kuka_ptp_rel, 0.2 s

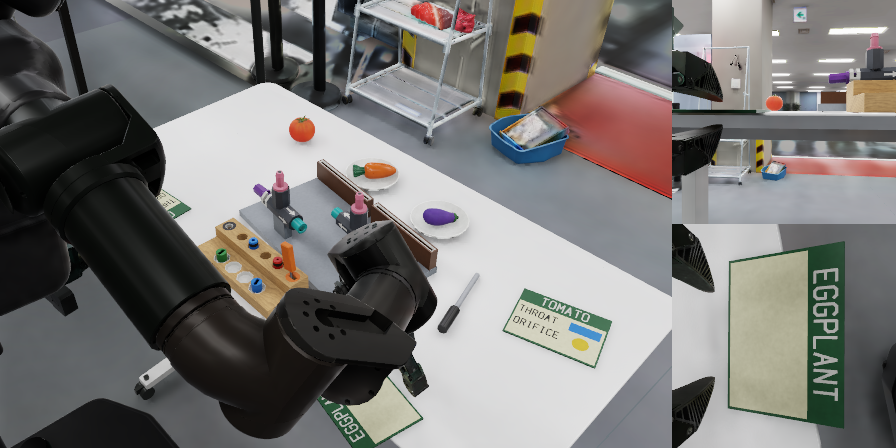R joints -9 -71 29 -107 66 -41 49, 358 -384 16, 25 -5 -97, 19 98 0, 85. L joints 32 35 -42 -92 -47 34 62, 234 256 0, 100 0 -1, -1 0 -100, 26. Camera -183 -805 890, 53 56 -64, 73 -69 1

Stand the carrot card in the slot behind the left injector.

R: GRIP(84.4)
L: PTP_REL {A1 -0.73, A2 -0.03, A3 0.01, A4 0.14, A5 0.04, A6 -0.08, A7 -0.57}
L: GRIP(26.3)
